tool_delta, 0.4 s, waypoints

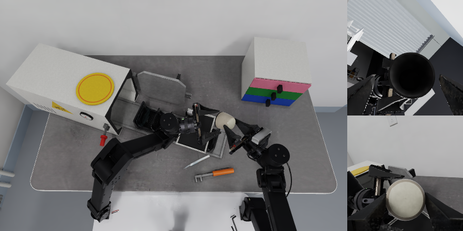R 206 698 290, -61 4 80, 77 26 58, 51. L 164 726 309, 98 -20 3, -17 -76 63, 87. Camera 982, 0 91 42, 100 0 0

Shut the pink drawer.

R499500500500500500494 L482506453508499514501
